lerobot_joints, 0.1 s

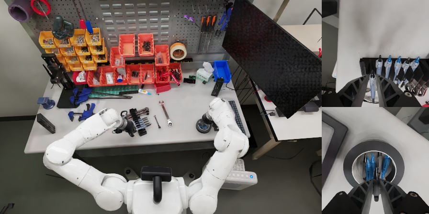R joints 48 -69 -90 -79 -69 -30 -41, 516 -287 51, 15 11 -98, -62 78 -1, 10. L joints -56 -36 67 -108 99 -31 35, 427 175 64, 21 -40 -89, 88 47 0, 10. Camera -103 -26 1216, 53 3 -85, 6 -100 0
{"right_j1.pos": 48.4, "right_j2.pos": -69.3, "right_j3.pos": -90.2, "right_j4.pos": -79.2, "right_j5.pos": -69.2, "right_j6.pos": -30.3, "right_j7.pos": -41.2, "right_grip.pos": 12, "left_j1.pos": -56.4, "left_j2.pos": -35.6, "left_j3.pos": 66.8, "left_j4.pos": -108.0, "left_j5.pos": 99.2, "left_j6.pos": -30.8, "left_j7.pos": 34.7, "left_grip.pos": 13}

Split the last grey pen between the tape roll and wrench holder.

{"right_j1.pos": 48.3, "right_j2.pos": -68.8, "right_j3.pos": -90.7, "right_j4.pos": -79.3, "right_j5.pos": -68.5, "right_j6.pos": -30.8, "right_j7.pos": -40.6, "right_grip.pos": 0, "left_j1.pos": -56.9, "left_j2.pos": -34.7, "left_j3.pos": 67.5, "left_j4.pos": -108.5, "left_j5.pos": 100.0, "left_j6.pos": -30.6, "left_j7.pos": 34.8, "left_grip.pos": 0}
